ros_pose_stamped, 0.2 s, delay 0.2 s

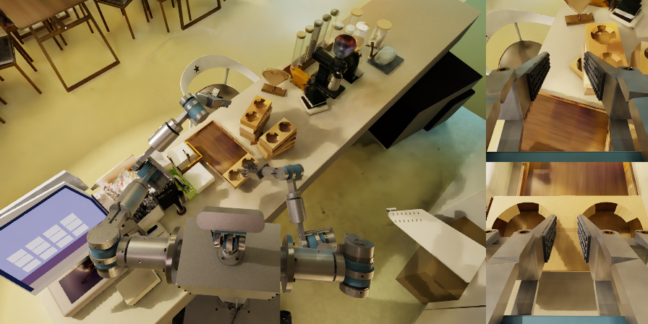R 535 0 73, 42 50 -76, 76 -65 0, 24. L 766 100 330, 64 -31 -70, -43 -90 0, 41. Camera -162 -34 1406, 48 2 -87, 7 -100 2
right_pose: {position: {x: 0.5347, y: 0.0001, z: 0.0734}, orientation: {x: -0.853, y: -0.389, z: -0.316, w: 0.147}}
right_gripper: {position: 0.0240}
left_pose: {position: {x: 0.7659, y: 0.0996, z: 0.3300}, orientation: {x: 0.900, y: -0.204, z: 0.374, w: 0.087}}
left_gripper: {position: 0.0409}

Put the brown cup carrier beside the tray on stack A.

right_pose: {position: {x: 0.5345, y: 0.0010, z: 0.0749}, orientation: {x: -0.853, y: -0.388, z: -0.315, w: 0.148}}
right_gripper: {position: 0.0205}
left_pose: {position: {x: 0.7659, y: 0.0996, z: 0.3302}, orientation: {x: 0.900, y: -0.203, z: 0.375, w: 0.088}}
left_gripper: {position: 0.0416}
